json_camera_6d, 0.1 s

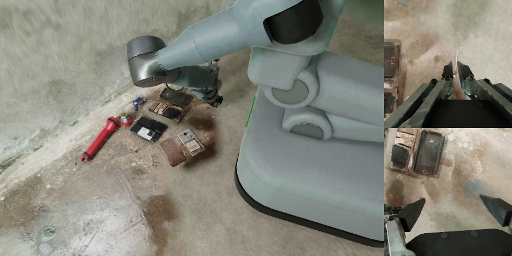R 73 -261 1376, -29 58 76, 14 -76 64, 101. L 104 -96 1351, 22 26 94, 92 28 -29, 11. Camera 1019, 0 -64 -77
{"right": {"position": [0.073, -0.261, 1.376], "rotation": [-0.947, -0.291, -0.135, 0.143, -0.759, 0.635], "gripper": 0.101}, "left": {"position": [0.104, -0.096, 1.351], "rotation": [0.339, -0.925, 0.174, 0.915, 0.281, -0.288], "gripper": 0.011}}

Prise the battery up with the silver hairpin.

{"right": {"position": [0.073, -0.261, 1.376], "rotation": [-0.947, -0.293, -0.134, 0.144, -0.758, 0.636], "gripper": 0.101}, "left": {"position": [0.113, -0.100, 1.362], "rotation": [0.382, -0.913, 0.142, 0.896, 0.328, -0.300], "gripper": 0.010}}
